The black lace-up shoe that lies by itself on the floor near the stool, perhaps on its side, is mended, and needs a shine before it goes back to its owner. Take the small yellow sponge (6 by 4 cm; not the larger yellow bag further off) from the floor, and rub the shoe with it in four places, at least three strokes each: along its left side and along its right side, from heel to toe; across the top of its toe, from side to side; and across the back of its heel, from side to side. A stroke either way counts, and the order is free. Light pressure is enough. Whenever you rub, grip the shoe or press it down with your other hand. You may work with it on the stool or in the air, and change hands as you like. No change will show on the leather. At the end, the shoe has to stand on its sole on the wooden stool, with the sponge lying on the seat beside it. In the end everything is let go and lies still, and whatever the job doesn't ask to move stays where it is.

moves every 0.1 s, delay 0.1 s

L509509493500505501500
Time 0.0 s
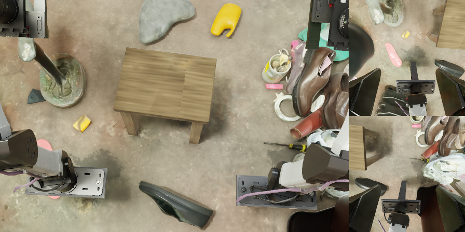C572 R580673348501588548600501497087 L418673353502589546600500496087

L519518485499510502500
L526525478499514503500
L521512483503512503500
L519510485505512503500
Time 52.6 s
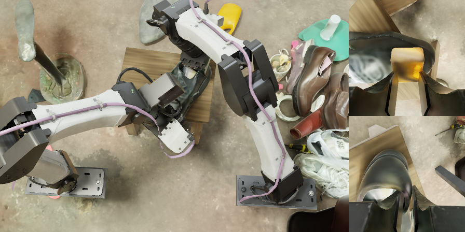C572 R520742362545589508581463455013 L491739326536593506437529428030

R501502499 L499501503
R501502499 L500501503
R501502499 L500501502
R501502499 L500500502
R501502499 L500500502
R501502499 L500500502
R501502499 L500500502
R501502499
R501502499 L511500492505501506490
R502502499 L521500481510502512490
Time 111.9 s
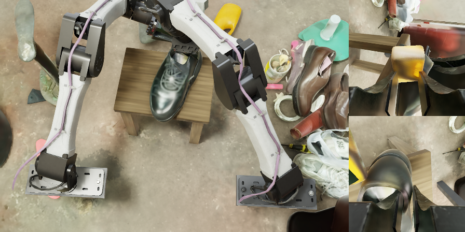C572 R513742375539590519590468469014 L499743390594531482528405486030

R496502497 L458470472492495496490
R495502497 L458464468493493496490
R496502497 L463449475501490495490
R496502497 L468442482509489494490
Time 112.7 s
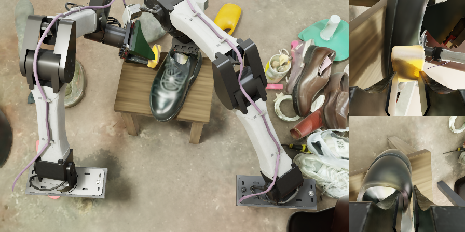C572 R513742375539590519590468469014 L482738365594533490533406497030

R496502497 L480472479505489496490
R496502497 L483474478506488496490
R496502497 L485476477505489496490
R496502497 L489481477505489497490
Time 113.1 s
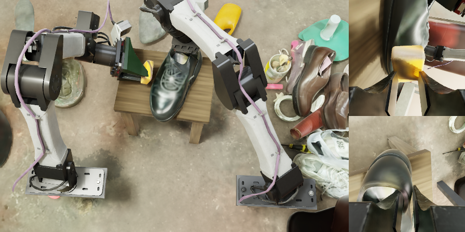C572 R513742375539590519590468469014 L478738352593536499536407500030

R496502497 L493485479507489497490
R495502497 L494489477506489497490
R496502497 L503493487506491496490
R496502497 L511496500506493495490
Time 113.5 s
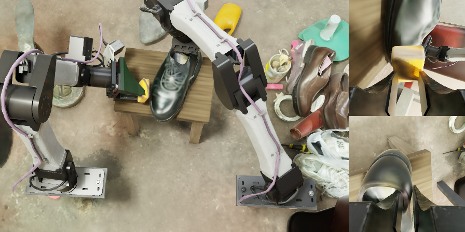C572 R513742375539590519590468469014 L477741341592538508538408503030

R496502497 L516493516506497494490
R496502497 L517489526504500494490
R496502497 L515488538502503494490
R496502497 L517484549503505493490
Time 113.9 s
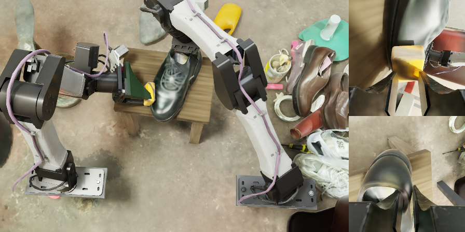C572 R514742375539590519590468470014 L481743342593536507536407505030

R495502497 L515482547508504494490
R493502495 L515480555513504495490
R489502493498498501490 L516480558514506496490
R489502493498498502490 L518480564515507495490
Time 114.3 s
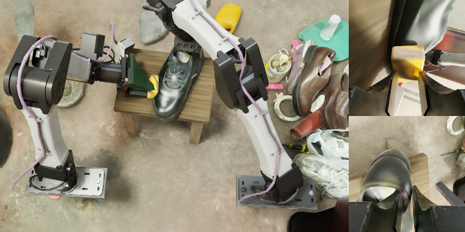C572 R516742377540590519589467469014 L484743351595532499532406513030

R486502491498497502490 L521480567517508495490
R485501491498497502490 L522483560515509495490
R485502491498497502490 L518489544508509496490
R485502491498497502490 L519493533501510496490
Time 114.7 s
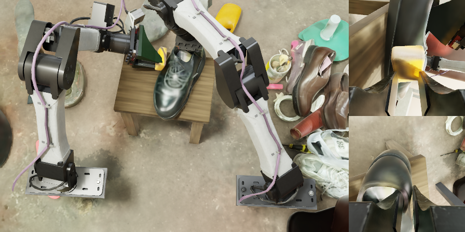C572 R516742377540589519589467468014 L490741373595530497530405495030

R485502491498497502490 L521493527497511496490
R485502491498497502490 L520490524495511495490
R485502491498497502490 L524489519492509495490
R485502491498497502490 L527487515488507494490
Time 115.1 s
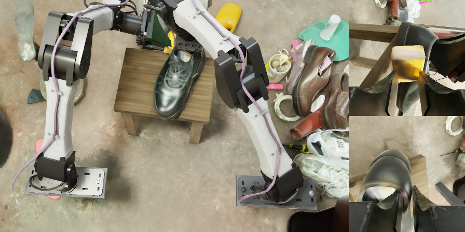C572 R516742377540589519589467468014 L497745386595531490530405488030

R485502491498497502490 L527485515485505494490
R485502491498497502490 L503477507488505494490
R485502491498497502490 L480468497491505494490
R485502491498497502490 L459461490494505494490
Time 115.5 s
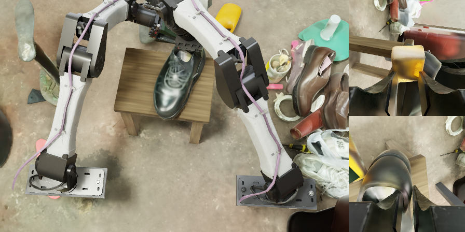C572 R516742377540589519589467468014 L503747391594531484530405490030

R485502491498497502490 L460463491495503493490
R485502491498497502490 L458465482493499493490
R485502491498497502490 L459467473493495494490
R485502491498497502490 L460462468494493494490
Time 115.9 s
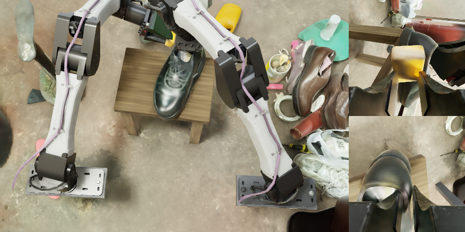C572 R516742377540589519589467468014 L493747384593532480532405494030

R485502491498497502490 L464446475502490493490
R485502491498497502490 L468440484509489493490
R485502491498497502490 L472445486509489493490
R485502491498497502490 L475456483508489495490
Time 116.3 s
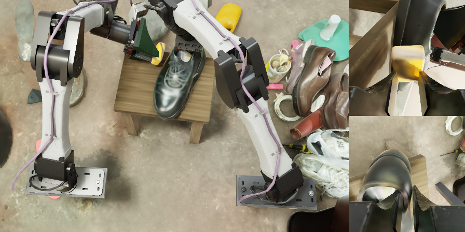C572 R516742377540589519589467468014 L484739371594532487532405497030

R485502491498497502490 L476466478505489496490
R485502491498497502490 L478470478504489496490
R485502491498497502490 L481472479505489496490
R485502491498497502490 L483474477506488496490
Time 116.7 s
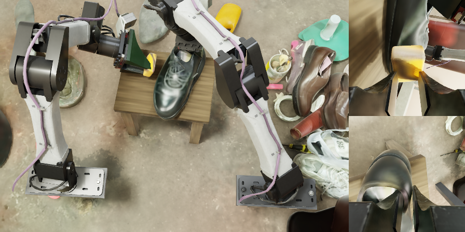C572 R516742377540589519589467468014 L480738360594534494534406498030

R485502491498497502490 L485476477505489497490
R485502491498497502490 L489481477505489497490
R485502491498497502490 L493486479506489497490
R485502491498497502490 L494489477506489497490
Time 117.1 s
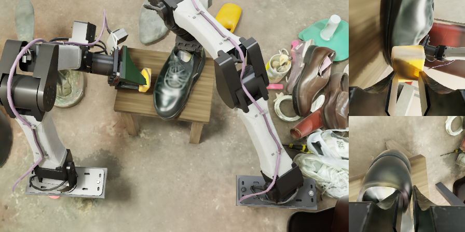C572 R516742377540589519589467468014 L477739347593537503537407500030

R485502491498497502490 L503493488506491496490
R485502491498497502490 L511496500506493495490
R485502491498497502490 L516493516506497494490
R485502491498497502490 L516490525504500494490
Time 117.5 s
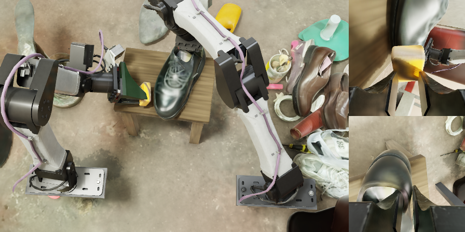C572 R516742377540589519589467468014 L480742341592538510538407500030

R485502491498497502490 L515488537502502494490
R485502491498497502490 L517483547503505493490
R485502491498497502490 L512482537502505493490
R485502491498497502490 L510482532499507493490
